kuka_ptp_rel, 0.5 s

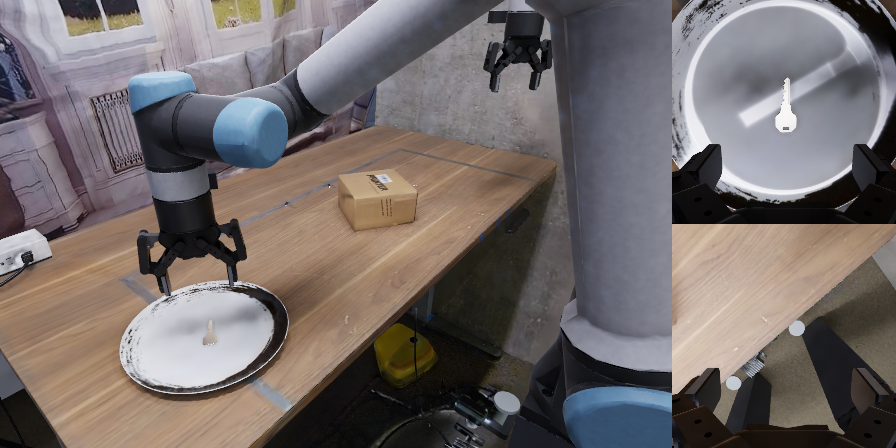R joints -204 -116 116 -89 -91 18, 332 -253 309, -2 -1 -100, -67 -74 2, 85. L joints -168 -73 107 -124 -90 48, 506 493 108, -2 0 -100, -59 -80 1, 85. Camera 14 772 495, 56 -68 -47, -78 -63 0

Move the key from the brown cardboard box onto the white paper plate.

L: PTP_REL {A1 -0.03, A2 0.07, A3 0.04, A4 -0.11, A5 -0.01, A6 -0.03}
L: GRIP(84.9)
